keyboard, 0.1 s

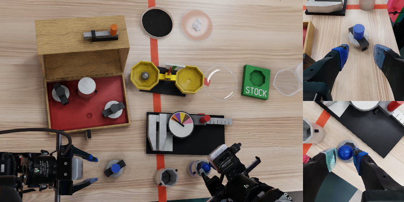R 289 783 18, -30 87 39, 79 0 61, 21. L 40 821 14, 90 43 2, 3 -1 -100, 35. Camera 873, 20 96 21, 98 -20 0

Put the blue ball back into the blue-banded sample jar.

R> d1 w1 x21
